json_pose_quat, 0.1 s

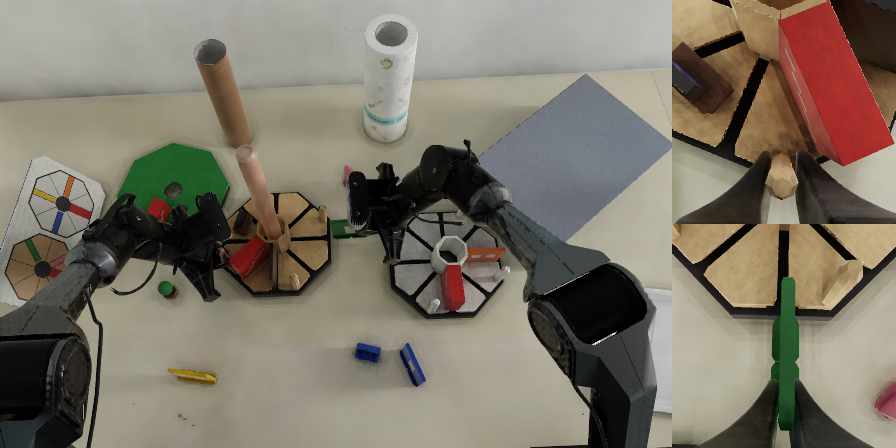R 399 -31 68, 2 46 -89, 100 -1 1, 6. L 363 211 54, 14 -38 -92, -93 -37 1, 13. Camera 70 22 865, 39 0 -92, -5 -100 -2
{"right": {"position": [0.399, -0.031, 0.068], "rotation": [0.163, -0.690, -0.684, -0.173], "gripper": 0.006}, "left": {"position": [0.363, 0.211, 0.054], "rotation": [0.118, 0.811, -0.547, 0.169], "gripper": 0.013}}

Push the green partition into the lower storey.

{"right": {"position": [0.397, -0.024, 0.057], "rotation": [0.168, -0.689, -0.683, -0.174], "gripper": 0.004}, "left": {"position": [0.363, 0.212, 0.054], "rotation": [0.118, 0.811, -0.547, 0.168], "gripper": 0.000}}
